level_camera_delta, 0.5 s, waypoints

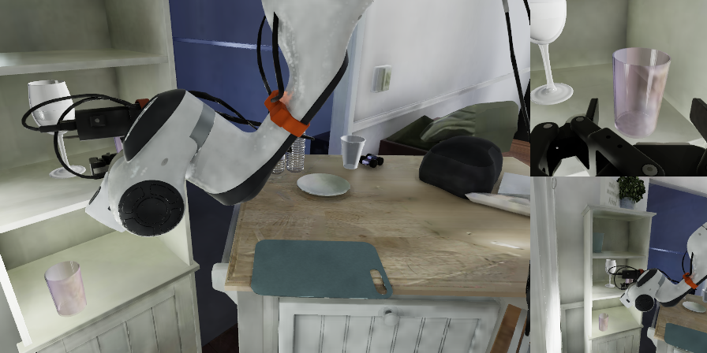R -257 239 652, -39 14 91, 92 -1 40, 85. Camera 496, 0 40 92, 100 0 0

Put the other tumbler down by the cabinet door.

R475510559500499500501
